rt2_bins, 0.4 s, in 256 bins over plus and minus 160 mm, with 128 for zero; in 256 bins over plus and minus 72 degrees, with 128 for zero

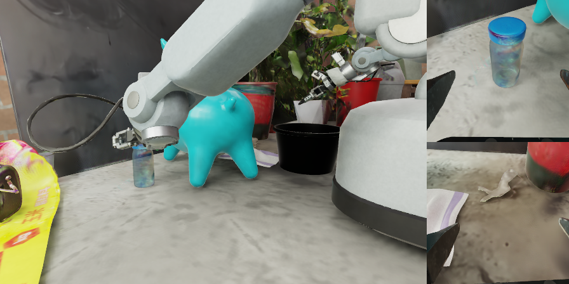R 415 -349 215, 77 18 -61, 26 -96 4, 101. L 424 437 140, 83 -38 -42, -42 -91 -1, 101. Camera -193 794 295, 70 -69 -20, -70 -71 0

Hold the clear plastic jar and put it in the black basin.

0 128 128 128 128 128 128 0 155 114 119 128 128 128 39
